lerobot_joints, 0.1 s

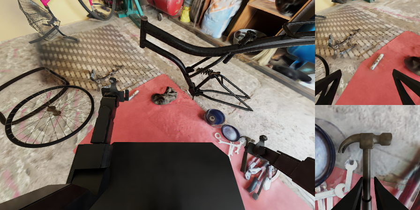R joints -2 47 45 -34 -87 4 12, 301 -599 20, 29 -18 -94, -52 -85 1, 21. L joints 6 -8 1 86 -1 -1 -33, 611 275 264, 85 10 -51, 2 -99 -16, 99. Torso joints 327. Base. Camera 219 26 770, 49 0 -87, 0 -100 0
{"right_j1.pos": -1.5, "right_j2.pos": 47.0, "right_j3.pos": 45.5, "right_j4.pos": -33.9, "right_j5.pos": -87.4, "right_j6.pos": 3.8, "right_j7.pos": 12.2, "right_grip.pos": 21, "left_j1.pos": 5.9, "left_j2.pos": -8.0, "left_j3.pos": 1.1, "left_j4.pos": 86.1, "left_j5.pos": -1.1, "left_j6.pos": -0.7, "left_j7.pos": -33.5, "left_grip.pos": 99, "t1.pos": 326.9, "forward.pos": 0.0, "left.pos": 0.0, "turn_left.pos": 0.0}

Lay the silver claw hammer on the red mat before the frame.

{"right_j1.pos": -1.6, "right_j2.pos": 46.9, "right_j3.pos": 45.5, "right_j4.pos": -33.7, "right_j5.pos": -87.4, "right_j6.pos": 3.9, "right_j7.pos": 12.1, "right_grip.pos": 0, "left_j1.pos": 5.9, "left_j2.pos": -8.0, "left_j3.pos": 1.1, "left_j4.pos": 86.1, "left_j5.pos": -1.1, "left_j6.pos": -0.7, "left_j7.pos": -33.5, "left_grip.pos": 99, "t1.pos": 326.9, "forward.pos": 0.0, "left.pos": 0.0, "turn_left.pos": 0.0}
